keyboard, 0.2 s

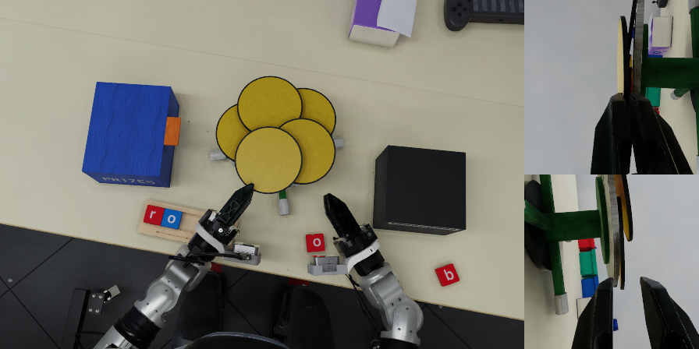R 112 753 140, -52 -15 84, 10 -99 -12, 20. L -22 746 157, 62 -18 76, 9 98 16, 4. Camera 846, 0 97 24, 100 0 0

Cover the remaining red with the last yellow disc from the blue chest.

L> r2 z17
